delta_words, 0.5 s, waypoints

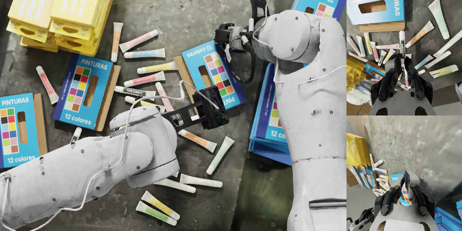R 86 1023 319, -51 82 27, 85 52 3, 0. L -14 1001 136, 12 97 23, 35 17 -92, 5. Camera 1051, 0 99 16, 100 0 0

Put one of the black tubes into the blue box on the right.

R left 4 tipaway 0 L right 4 away 2 tipaway 0 close 2
